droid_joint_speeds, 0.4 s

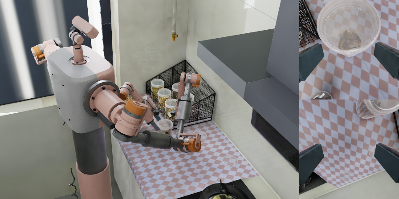R joints 148 -87 -120 -82 35 129 -94, 448 -185 191, 1 -1 -100, 74 67 0, 78. L joints -97 -105 154 -104 13 89 -19, 406 -41 124, 41 -37 -83, -67 -74 0, 78. Camera -549 -1267 1354, 49 67 -56, 81 -59 0

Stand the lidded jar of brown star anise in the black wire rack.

[-0.02, 0.18, 0.10, -0.16, 0.09, 0.11, -0.07, 0.00, -0.25, -0.02, 0.06, 0.15, -0.23, 0.14, -0.18, 0.00]
